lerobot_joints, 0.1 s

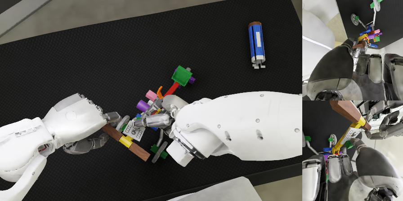R joints 141 -12 -49 118 55 -36 -16, 373 57 237, -2 80 -60, -38 55 74, 28, tips -43 -79 196, -41 -115 197, -20 -77 100, 0 -78 94, 18 -84 82. L joints 133 -70 -45 118 -90 3 24, 363 129 277, -6 -35 -94, 71 -67 21, 16, tips -41 84 191, -41 109 192, -22 77 101, -3 78 96, 16 84 85. Camera 239 62 940, 25 -6 -97, -24 -97 0
{"right_j1.pos": 141.4, "right_j2.pos": -12.3, "right_j3.pos": -49.3, "right_j4.pos": 118.4, "right_j5.pos": 54.6, "right_j6.pos": -35.7, "right_j7.pos": -16.3, "right_grip.pos": 29, "right_thumb_x.pos": -43.4, "right_thumb_y.pos": -78.7, "right_thumb_z.pos": 196.0, "right_index_x.pos": -40.7, "right_index_y.pos": -114.5, "right_index_z.pos": 196.5, "right_middle_x.pos": -20.2, "right_middle_y.pos": -77.0, "right_middle_z.pos": 100.2, "right_ring_x.pos": -0.4, "right_ring_y.pos": -78.4, "right_ring_z.pos": 94.4, "right_little_x.pos": 17.6, "right_little_y.pos": -84.4, "right_little_z.pos": 81.9, "left_j1.pos": 132.6, "left_j2.pos": -70.3, "left_j3.pos": -45.2, "left_j4.pos": 117.7, "left_j5.pos": -90.1, "left_j6.pos": 3.1, "left_j7.pos": 24.0, "left_grip.pos": 17, "left_thumb_x.pos": -41.0, "left_thumb_y.pos": 83.9, "left_thumb_z.pos": 191.1, "left_index_x.pos": -40.7, "left_index_y.pos": 109.1, "left_index_z.pos": 192.1, "left_middle_x.pos": -22.1, "left_middle_y.pos": 76.9, "left_middle_z.pos": 101.4, "left_ring_x.pos": -3.4, "left_ring_y.pos": 78.3, "left_ring_z.pos": 96.2, "left_little_x.pos": 16.0, "left_little_y.pos": 83.7, "left_little_z.pos": 84.9}

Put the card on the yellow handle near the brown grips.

{"right_j1.pos": 141.4, "right_j2.pos": -12.3, "right_j3.pos": -49.3, "right_j4.pos": 118.4, "right_j5.pos": 54.6, "right_j6.pos": -35.7, "right_j7.pos": -16.3, "right_grip.pos": 32, "right_thumb_x.pos": -43.3, "right_thumb_y.pos": -79.1, "right_thumb_z.pos": 195.8, "right_index_x.pos": -40.6, "right_index_y.pos": -114.2, "right_index_z.pos": 196.4, "right_middle_x.pos": -20.2, "right_middle_y.pos": -77.0, "right_middle_z.pos": 100.2, "right_ring_x.pos": -0.5, "right_ring_y.pos": -78.4, "right_ring_z.pos": 94.3, "right_little_x.pos": 17.7, "right_little_y.pos": -84.3, "right_little_z.pos": 82.0, "left_j1.pos": 132.6, "left_j2.pos": -70.3, "left_j3.pos": -45.2, "left_j4.pos": 117.7, "left_j5.pos": -90.1, "left_j6.pos": 3.1, "left_j7.pos": 24.0, "left_grip.pos": 0, "left_thumb_x.pos": -41.2, "left_thumb_y.pos": 83.4, "left_thumb_z.pos": 191.3, "left_index_x.pos": -40.6, "left_index_y.pos": 108.9, "left_index_z.pos": 192.0, "left_middle_x.pos": -22.1, "left_middle_y.pos": 76.9, "left_middle_z.pos": 101.4, "left_ring_x.pos": -3.5, "left_ring_y.pos": 78.4, "left_ring_z.pos": 96.0, "left_little_x.pos": 16.0, "left_little_y.pos": 83.7, "left_little_z.pos": 84.9}
